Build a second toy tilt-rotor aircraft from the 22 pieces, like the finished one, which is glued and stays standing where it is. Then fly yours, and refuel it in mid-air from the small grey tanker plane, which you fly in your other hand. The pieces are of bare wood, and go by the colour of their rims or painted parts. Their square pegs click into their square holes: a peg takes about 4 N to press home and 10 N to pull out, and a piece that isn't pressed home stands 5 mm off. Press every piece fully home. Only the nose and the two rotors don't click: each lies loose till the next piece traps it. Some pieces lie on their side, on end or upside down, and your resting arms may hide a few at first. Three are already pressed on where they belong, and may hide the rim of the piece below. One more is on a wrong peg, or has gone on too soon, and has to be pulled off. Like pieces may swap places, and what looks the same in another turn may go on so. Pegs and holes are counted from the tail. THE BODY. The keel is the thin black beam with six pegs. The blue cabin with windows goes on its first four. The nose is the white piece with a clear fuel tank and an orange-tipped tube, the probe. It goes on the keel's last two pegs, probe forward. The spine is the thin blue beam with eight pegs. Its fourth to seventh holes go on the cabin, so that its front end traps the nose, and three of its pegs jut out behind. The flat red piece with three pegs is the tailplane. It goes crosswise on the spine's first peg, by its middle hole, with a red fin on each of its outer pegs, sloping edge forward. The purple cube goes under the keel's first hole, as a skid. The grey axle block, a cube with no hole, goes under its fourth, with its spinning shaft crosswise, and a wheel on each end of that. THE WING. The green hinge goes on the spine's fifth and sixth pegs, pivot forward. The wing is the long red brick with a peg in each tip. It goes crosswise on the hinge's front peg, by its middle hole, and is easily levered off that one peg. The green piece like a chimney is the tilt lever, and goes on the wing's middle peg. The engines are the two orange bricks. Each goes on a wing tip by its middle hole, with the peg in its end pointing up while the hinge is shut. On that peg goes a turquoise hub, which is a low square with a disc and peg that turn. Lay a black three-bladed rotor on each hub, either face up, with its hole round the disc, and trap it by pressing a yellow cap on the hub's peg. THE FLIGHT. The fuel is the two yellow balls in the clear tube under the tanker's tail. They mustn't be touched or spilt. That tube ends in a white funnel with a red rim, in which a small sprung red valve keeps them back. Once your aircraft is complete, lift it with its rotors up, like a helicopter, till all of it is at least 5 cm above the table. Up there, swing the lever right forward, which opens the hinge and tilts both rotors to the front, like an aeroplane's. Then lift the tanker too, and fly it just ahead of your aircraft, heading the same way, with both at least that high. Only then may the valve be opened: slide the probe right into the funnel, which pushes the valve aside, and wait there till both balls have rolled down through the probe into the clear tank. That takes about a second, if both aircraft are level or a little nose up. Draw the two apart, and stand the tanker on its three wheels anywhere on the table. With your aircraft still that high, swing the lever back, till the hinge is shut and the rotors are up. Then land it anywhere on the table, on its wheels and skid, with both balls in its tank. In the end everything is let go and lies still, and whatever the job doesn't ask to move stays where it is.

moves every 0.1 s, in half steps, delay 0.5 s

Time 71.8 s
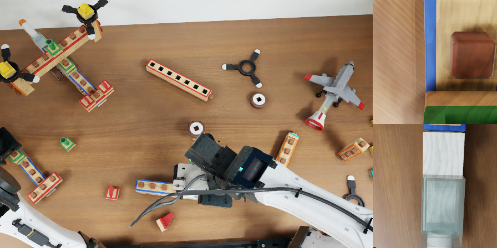C569 R510692287476597502510500600055 L370720316497600502568501573055

hold
L497500503
L497498503
L497498503
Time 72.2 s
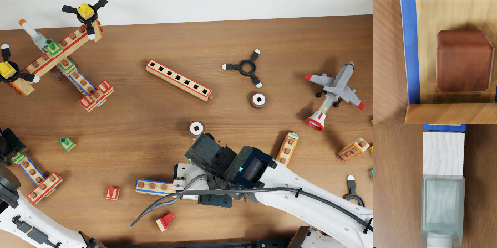C569 R510692287476597502510500600055 L372724316500600500569500572055

L497498503
hold
L500498502502500500460
L500500500500500500460
L500500498500500500466
L500500500500500500469
L500500500500500500469
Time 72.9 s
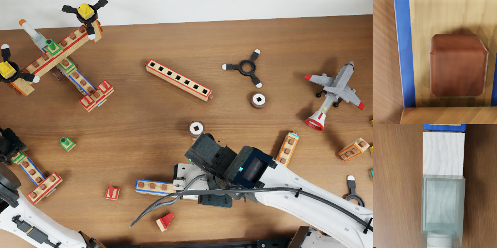C569 R510692287476597502510500600055 L372724316500600500569500572055

L500500498500500500469
hold
hold
hold
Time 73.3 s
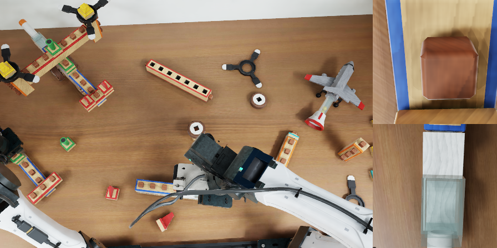C569 R510692287476597502510500600055 L372724316500600500569500572032

hold
R506496510500506500500 L495484505501500502490
R514492520502510500500 L491466510505500505490
R535484543503528503500 L481426518508500508490
R552476557507540506500 L476386525511500513490
R576464569508558508500 L467340533520500519490
R592462571508568510500 L465304537525500524490
R608464566506576508500 L470286532530500530490
R614468558504580507500 L476284525532500530490
R614474541504578507500 L493294511529500527490
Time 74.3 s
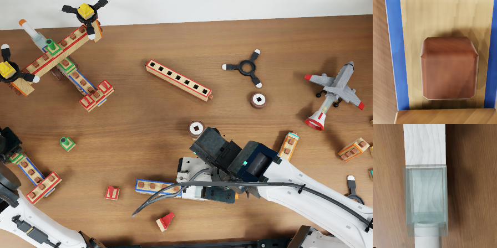C569 R514691293476597506521500598055 L372720317501600498569500572032

R610476532506576508500 L503302503529502527490
R595482516505566505500 L522328501525506524490
R581492505501558504500 L538348503522512522490
R558502497497542503500 L568388516513526515490
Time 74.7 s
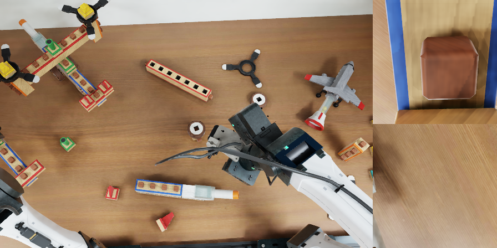C569 R532684305476595520558497582055 L368692320492599508569500572032

R543506494495532503500 L588418529505538512490
R525510491496520501500 L609446542502556511490
R514512491496514501500 L618458548500566510490
R508512492496508501500 L628462542499574512490
